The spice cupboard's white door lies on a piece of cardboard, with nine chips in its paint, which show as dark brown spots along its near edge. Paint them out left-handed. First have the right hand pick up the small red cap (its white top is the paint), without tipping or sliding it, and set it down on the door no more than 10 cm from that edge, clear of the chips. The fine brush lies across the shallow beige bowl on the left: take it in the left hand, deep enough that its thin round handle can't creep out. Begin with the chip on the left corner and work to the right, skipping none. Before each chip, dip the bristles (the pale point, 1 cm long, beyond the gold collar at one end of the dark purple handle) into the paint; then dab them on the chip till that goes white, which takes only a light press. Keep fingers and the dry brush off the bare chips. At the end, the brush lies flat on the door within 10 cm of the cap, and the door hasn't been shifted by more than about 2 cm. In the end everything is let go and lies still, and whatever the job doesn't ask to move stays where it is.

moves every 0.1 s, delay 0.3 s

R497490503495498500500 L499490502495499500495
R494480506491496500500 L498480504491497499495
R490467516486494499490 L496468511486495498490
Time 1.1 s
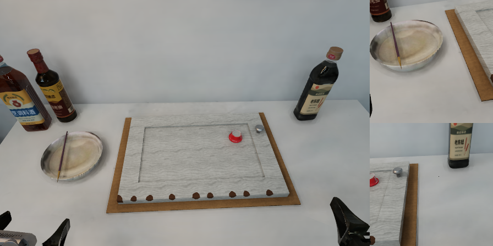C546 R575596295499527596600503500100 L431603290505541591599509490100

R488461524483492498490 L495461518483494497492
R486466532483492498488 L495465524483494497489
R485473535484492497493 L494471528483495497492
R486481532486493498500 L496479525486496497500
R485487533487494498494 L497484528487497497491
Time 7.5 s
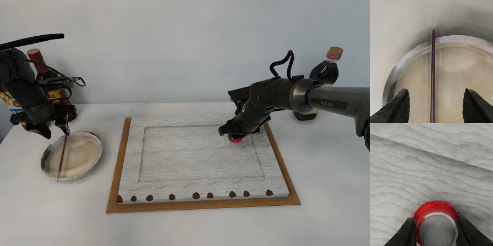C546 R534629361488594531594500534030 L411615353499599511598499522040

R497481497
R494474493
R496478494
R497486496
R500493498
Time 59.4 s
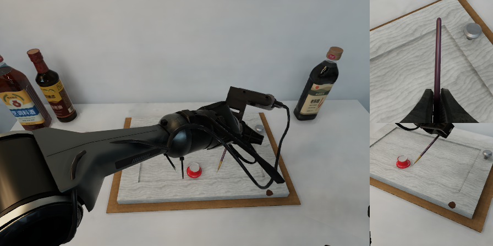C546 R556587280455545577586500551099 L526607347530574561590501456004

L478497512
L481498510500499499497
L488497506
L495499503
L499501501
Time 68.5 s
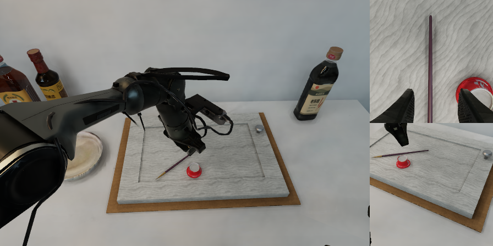C546 R556587280455545577586500551099 L497616341517598513567499425036

L495500498
L496500498
L496500499
L497499499
L498498500
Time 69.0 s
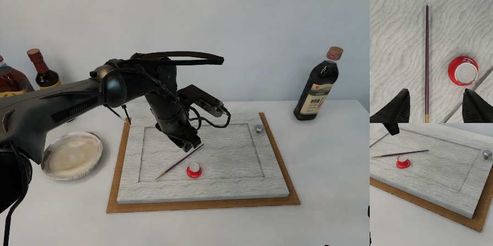C546 R556587280455545577586500551099 L495609338517598514567498426039

L499498500
hold
hold
hold
hold
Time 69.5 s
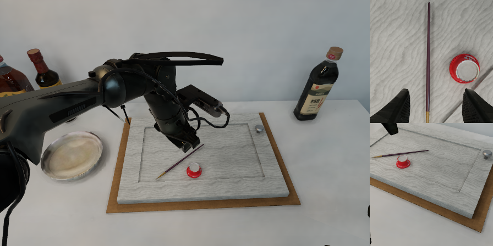C546 R556587280455545577586500551099 L494609338517598514567499426039

hold
hold
hold
hold
hold
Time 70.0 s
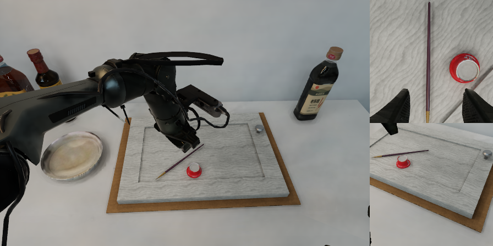C546 R556587280455545577586500551099 L494609338516598514567499426039

hold
hold
hold
hold
hold
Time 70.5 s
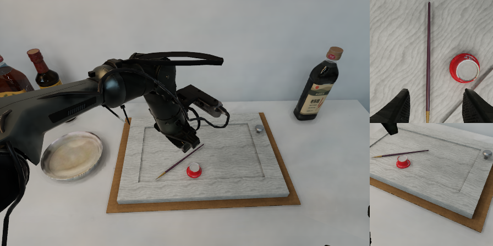C546 R556587280455545577586500551099 L494609338516598514567499426039

done
